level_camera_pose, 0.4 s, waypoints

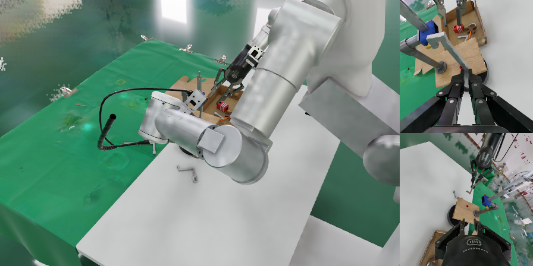R 60 842 1097, -62 71 -34, -79 -56 27, 31. L -8 825 944, 25 66 71, 71 37 -59, 7. Camera 1033, 0 68 73, 100 0 0
R515711524438571466421444527031 L498706486525566571571537441007

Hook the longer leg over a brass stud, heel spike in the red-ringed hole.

R515711524438571466421444527030 L502707492527553580585526454000
